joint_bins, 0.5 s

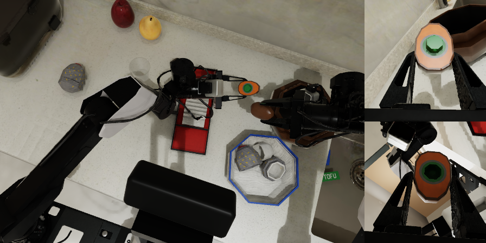R joints 8 121 -105 52 65 42, 401 -130 196, -9 92 -39, -59 -37 -72, 40. L joints -29 149 -95 -64 -42 35, 487 -73 113, 32 -95 2, -87 -30 -39, 40. Camera 156 0 781, 27 8 -96, 32 -95 1

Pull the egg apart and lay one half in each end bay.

152 91 188 59 62 132 92 124 128 106 180 174 91 92
